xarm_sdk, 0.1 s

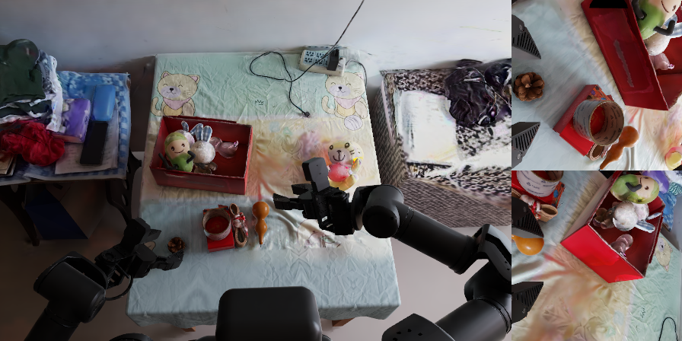R 466 -88 140, 48 45 -75, 48 -85 -21, 56. L 349 231 96, 47 -40 -79, -65 -76 0, 78. Camera -3 18 1280, 43 -2 -90, -4 -100 1
right.set_servo_cartesian([466.1, -88.3, 140.3, -164.5, -38.9, 19.4])
right.set_gripper_position(444)
left.set_servo_cartesian([349.2, 231.1, 96.3, -179.9, -37.8, -40.7])
left.set_gripper_position(615)

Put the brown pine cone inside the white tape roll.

right.set_servo_cartesian([465.9, -88.3, 140.2, -164.6, -39.0, 19.4])
right.set_gripper_position(441)
left.set_servo_cartesian([339.5, 248.0, 90.7, -179.8, -37.2, -40.3])
left.set_gripper_position(536)
